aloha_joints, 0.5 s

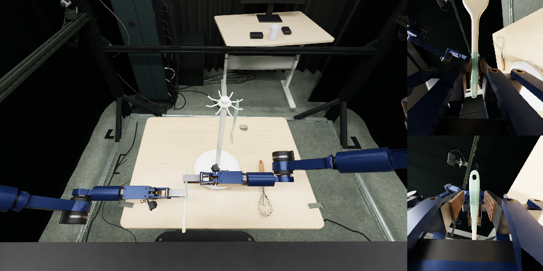R joints -42 74 -61 30 -51 98, 326 59 204, 0 100 1, 31 1 -95, 34. L joints 60 56 -79 -25 -56 97, 282 74 188, 0 -100 -1, 32 1 -95, 10. Torso joints 23. Base. Camera 24 1 803, 64 0 -77, 0 -100 -1
[1.047, 0.979, -1.374, -0.436, -0.980, 1.688, 0.13, -0.730, 1.292, -1.064, 0.524, -0.890, 1.704, 0.46, 0.023, 0.000, 0.000, 0.000]

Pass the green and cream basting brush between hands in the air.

[1.047, 0.979, -1.374, -0.439, -0.980, 1.690, 0.00, -0.728, 1.290, -1.064, 0.523, -0.886, 1.703, 0.00, 0.023, 0.000, 0.000, 0.000]
